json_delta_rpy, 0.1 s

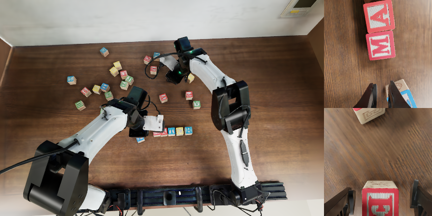R 532 -38 23, 22 35 -91, 83 -55 -1, 61. L 257 86 61, -2 -27 -96, -100 5 0, 15. Camera 70 25 794, 36 -1 -93, -4 -100 0

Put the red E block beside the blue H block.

{"right": {"grip": 0.61}}
